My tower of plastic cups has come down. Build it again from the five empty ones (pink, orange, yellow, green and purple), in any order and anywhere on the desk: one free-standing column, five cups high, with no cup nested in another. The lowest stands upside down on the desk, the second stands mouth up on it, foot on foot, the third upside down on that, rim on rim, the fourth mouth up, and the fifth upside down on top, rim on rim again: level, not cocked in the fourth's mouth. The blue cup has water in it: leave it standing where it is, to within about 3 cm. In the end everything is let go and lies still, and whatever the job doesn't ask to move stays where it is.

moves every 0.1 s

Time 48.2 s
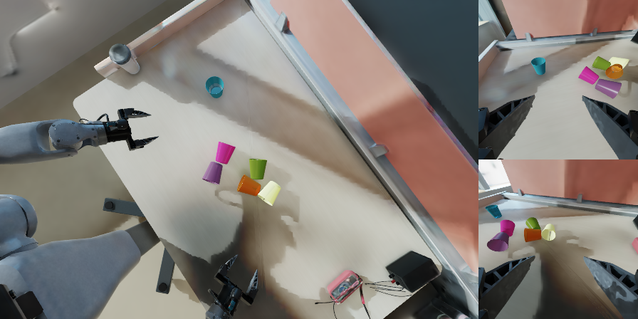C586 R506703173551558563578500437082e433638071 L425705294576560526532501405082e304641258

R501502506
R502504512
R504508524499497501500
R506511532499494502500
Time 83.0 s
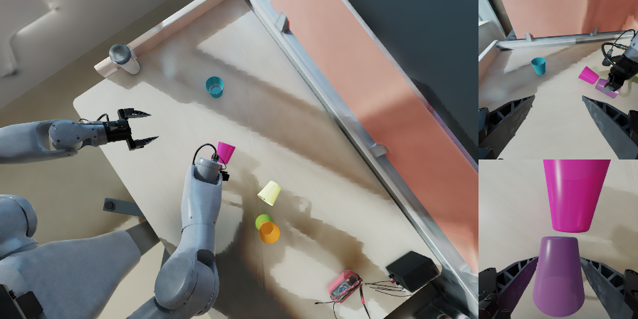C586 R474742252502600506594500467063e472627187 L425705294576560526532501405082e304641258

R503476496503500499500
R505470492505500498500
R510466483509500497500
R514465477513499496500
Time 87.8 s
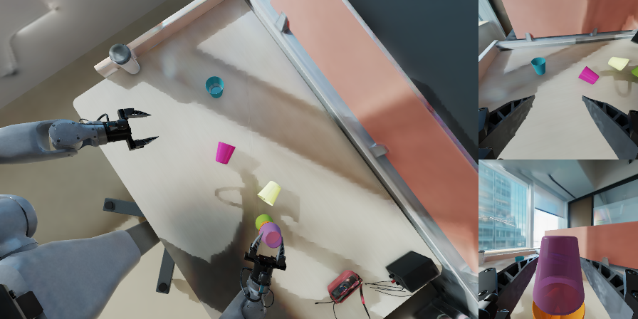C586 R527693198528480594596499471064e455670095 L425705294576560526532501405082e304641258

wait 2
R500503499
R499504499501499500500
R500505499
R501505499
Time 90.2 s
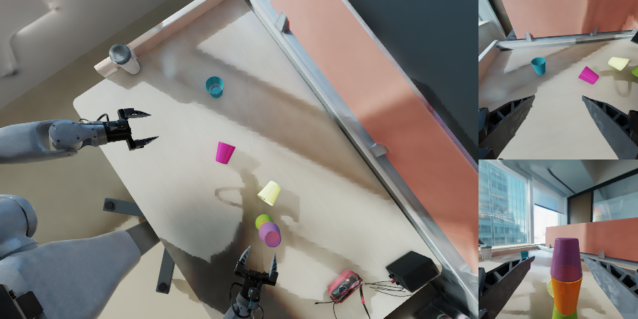C586 R518695185529487595596500471082e452657084 L425705294576560526532501405082e304641258

R476510499491499503500e495480487
R471511505488501504500
R468511507488499504500
R470511509488498504500
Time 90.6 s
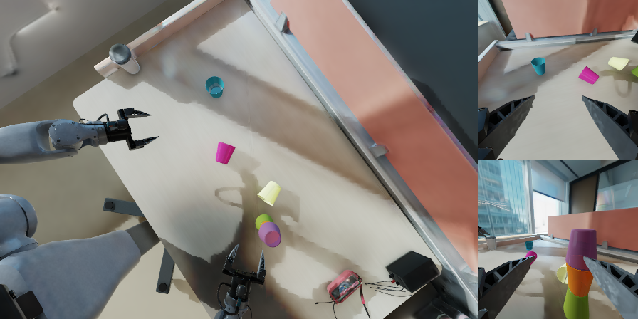C586 R508699187530503595595500470082e453646081 L425705294576560526532501405082e304641258

R468513513486499505500
R471510513488499504500
R472510516487499504500
R473512519485500505500
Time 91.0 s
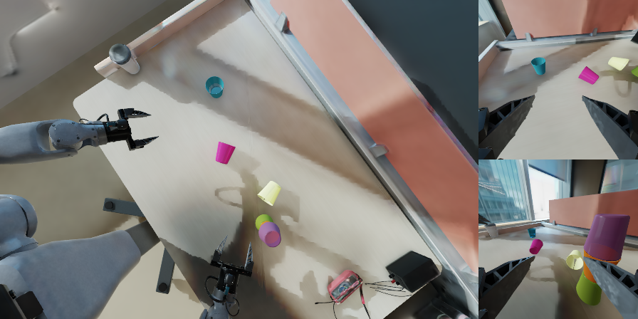C586 R497705193530523592595501468082e457637081 L425705294576560526532501405082e304641258

R475508518489499504500
R480506521490499503500
R482508526488500504500
R486501526491501503500
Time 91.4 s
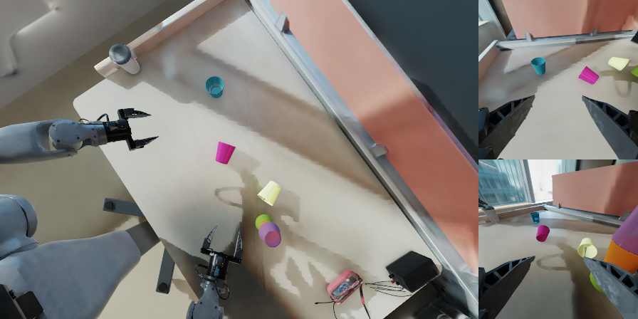C586 R489710200527542587595500470082e455641081 L425705294576560526532501405082e304641258

R489500529492501503500e484548506
R490504534490501503500e487558515
R491500536493501503500
R494498538493501503500
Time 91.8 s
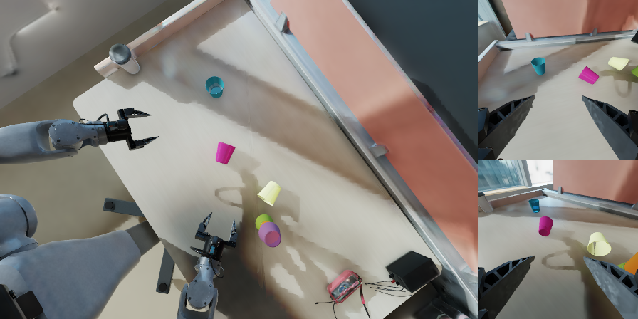C586 R485714211526557578595500468082e451661086 L425705294576560526532501405082e304641258

R497501539491501503500
R497500542492500503500
R498497528497500502500
R499497528497500502500
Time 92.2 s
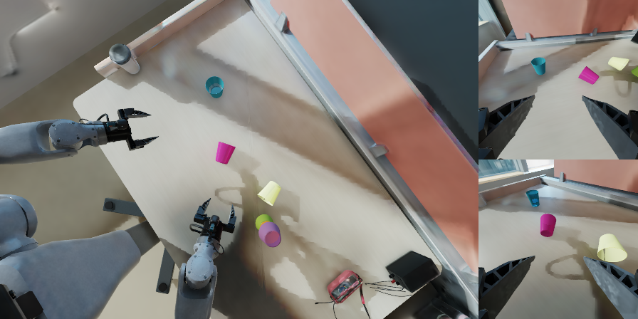C586 R484717224523568569595500468082e454677103 L425705294576560526532501405082e304641258

R500506530491501503500
R499503541492500503500e517518556
R499499531496500502500e518504536
R503499528495500501500
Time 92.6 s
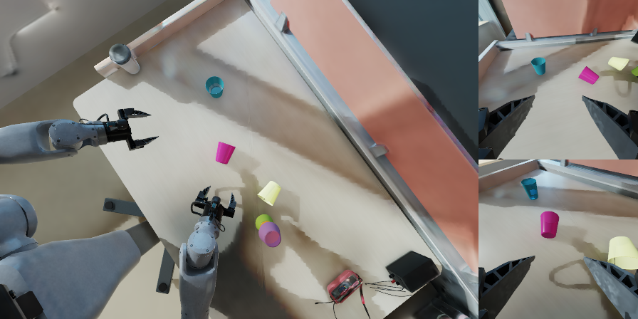C586 R483719235521576562594501467082e459683118 L425705294576560526532501405082e304641258

R504505531492500502500
R504503538491500502500e535479551
R505499526494500500500e526481535
R507499527494499499500
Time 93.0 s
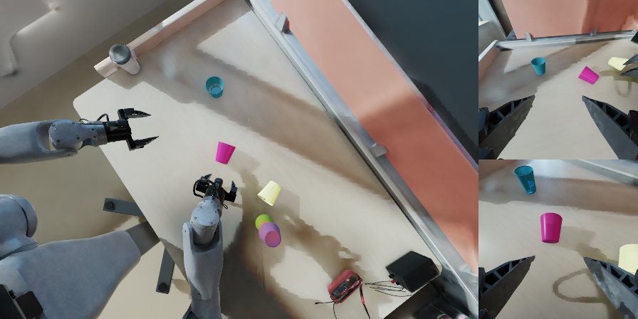C586 R484722247518584552594501466082e471676136 L425705294576560526532501405082e304641258

R504507531492500502500
R501506535492500502500
R501502525494500500500e511481534
R501503520495500500500
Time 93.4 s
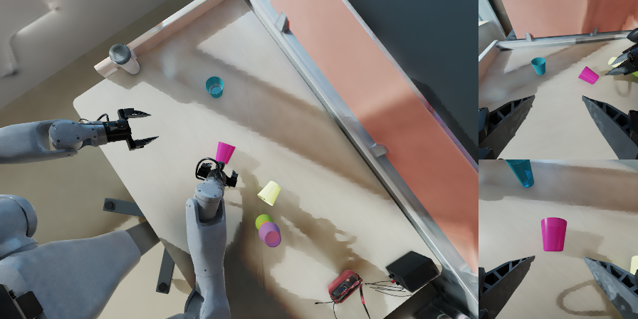C586 R485725257515589543594501466082e475671151 L425705294576560526532501405082e304641258

R501505517495500500500
R498506516496500501500
R497505513496500501500e504485521
R498504510497500501500e504485517
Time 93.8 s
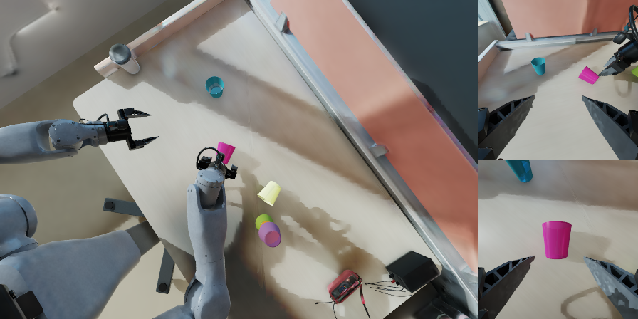C586 R484728263513592537594500465082e476667160 L425705294576560526532501405082e304641258

R502500508
R500502506498500500500
R498504504
R497503504498500501500
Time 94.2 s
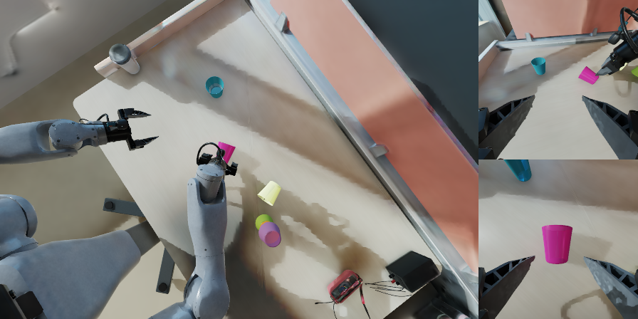C586 R484729265513593535594500465082e475665164 L425705294576560526532501405082e304641258

R498503504e500494508
R498503505498500500500e500494508
R500503503
R499501502
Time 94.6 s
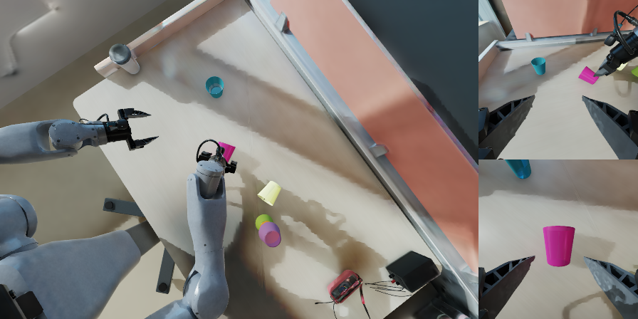C586 R484730266513594533594499465082e475663166 L425705294576560526532501405082e304641258

hold
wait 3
R500505502
R501510503500500501500
R501517505
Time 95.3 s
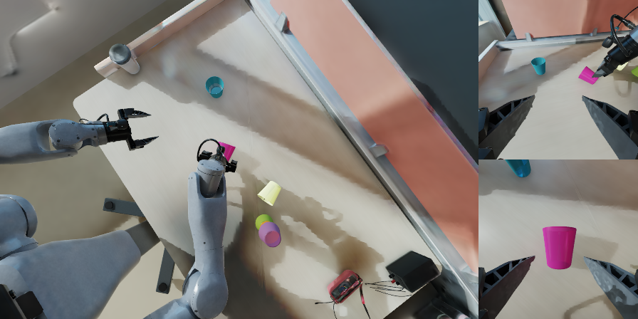C586 R484733267512594533594500466082e474664168 L425705294576560526532501405082e304641258

R502519506
R500514504
R499512504
R500512504
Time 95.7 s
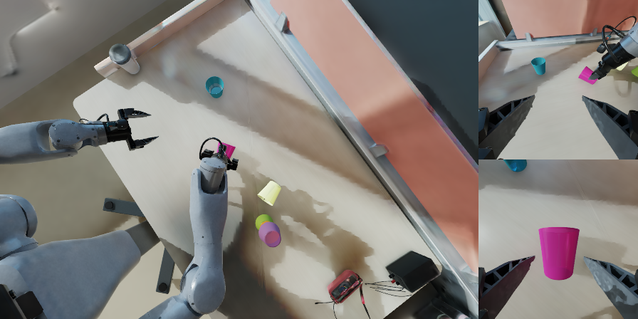C586 R485738269512594533594500465082e473664170 L425705294576560526532501405082e304641258

R500511503e491508505
R500508502e491509504
R496508502
R498507502
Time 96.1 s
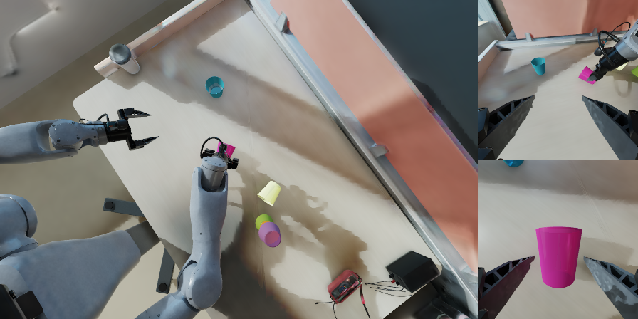C586 R485741270512594533594500465082e470666172 L425705294576560526532501405082e304641258

R499506502
R499506501
R500506502
R500504501
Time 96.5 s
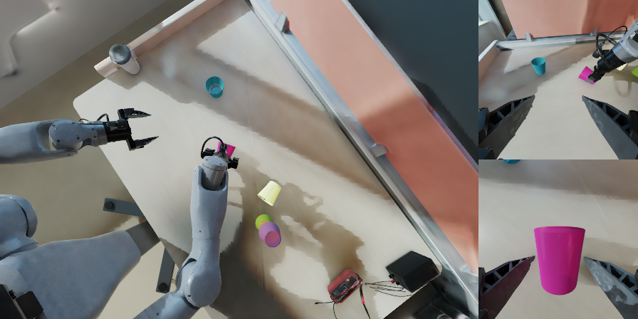C586 R485744271512594533594500465082e469666173 L425705294576560526532501405082e304641258

R500501500500499501494e495506501
R500500501500499500494e495507500
R497502500500501501488
R497502500500500501488
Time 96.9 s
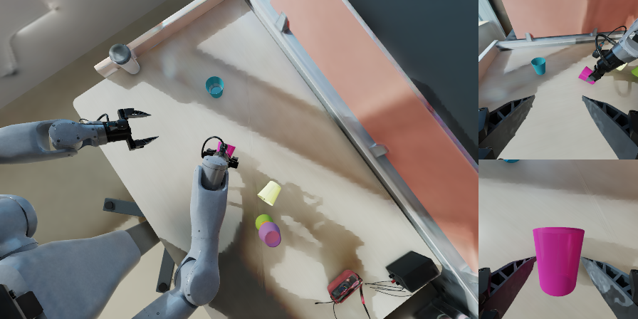C586 R485744271512594533594500466070e468668173 L425705294576560526532501405082e304641258

R498501500500500501488
R501500500500500500488
R501500500500500500488
R500500500500500500488
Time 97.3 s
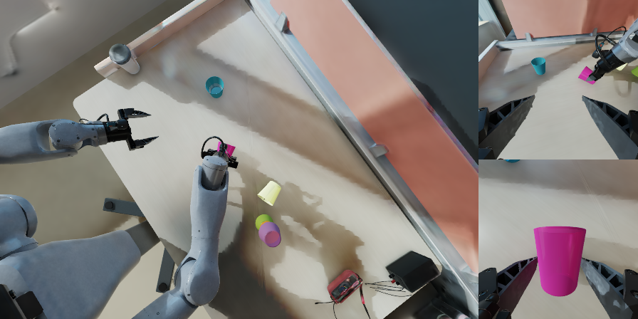C586 R485744271511594533594500466063e468668173 L425705294576560526532501405082e304641258

R500500500500500500494
R500500500500500500494
R499500500500500500494
R499494499500500500504
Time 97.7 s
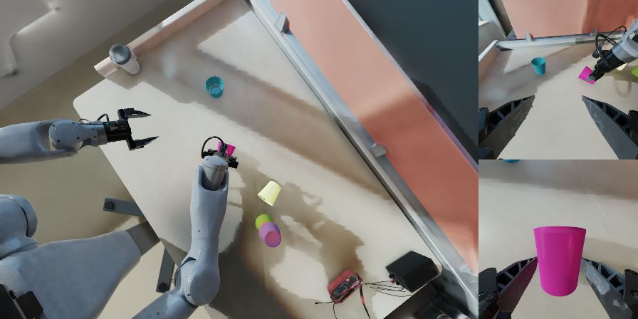C586 R485743271511594533594500466063e469668173 L425705294576560526532501405082e304641258

R499487499
R502477493502500499500
R504470488505500499500
R508467477510500498500
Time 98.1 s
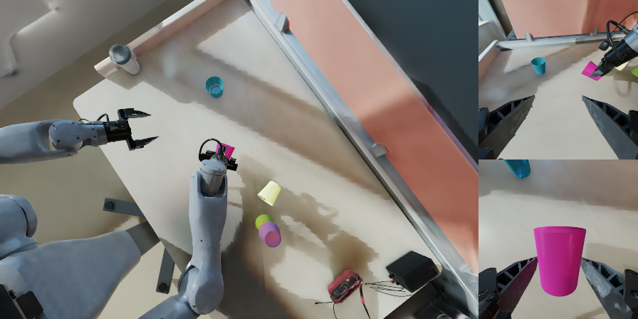C586 R485733268512592538594501467063e472668165 L425705294576560526532501405082e304641258

R512466468512500496500
R515470458515500495500e522494429
R516473454517500494500e518488421
R519477448516500493500
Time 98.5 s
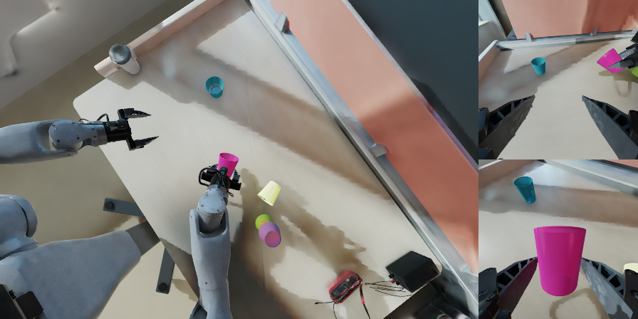C586 R490719254519579559595502468063e478667138 L425705294576560526532501405082e304641258

R517477448516500494500
R517476449517501495500
R517476449517501495500e484480428
R517477448516500494500e479475433
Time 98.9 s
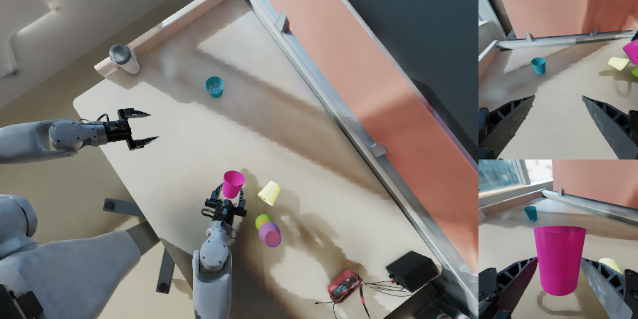C586 R494708239524560576595502469063e475661112 L425705294576560526532501405082e304641258

R515479448515501495500
R515479448515501495500
R515478449516500494500
R516479449515501494500
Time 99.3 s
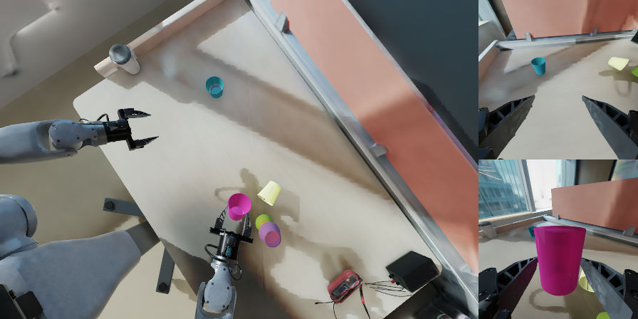C586 R500695218527532591595502470063e466645090 L425705294576560526532501405082e304641258

R516479450515501494500
R515479451515500494500
R516481450515500495500
R515480451515501495500
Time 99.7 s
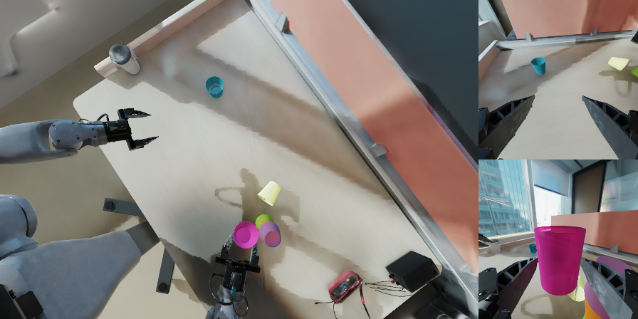C586 R505683200528504596596501472063e461632083 L425705294576560526532501405082e304641258

R515479452515501495500
R518482464513500495500
R522485474511501495500
R526490495509501497500
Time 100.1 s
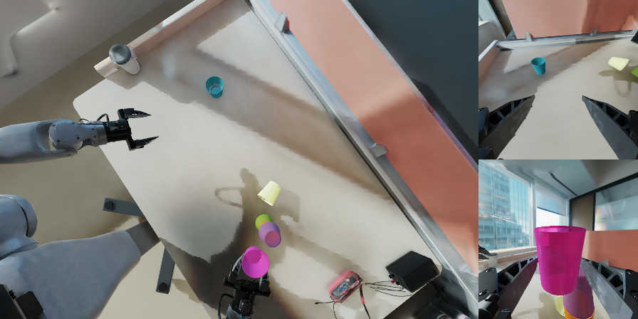C586 R512675187528485595596500472063e460631083 L425705294576560526532501405082e304641258

R528496510505500499500
R520495513504500499500
R515496513
R513500514
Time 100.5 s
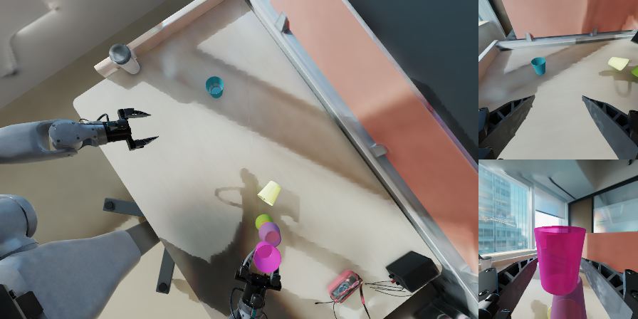C586 R519675190528481594596500471063e463637085 L425705294576560526532501405082e304641258

R513498513
R510498511e500517504
R508498509e499516503
R505504505
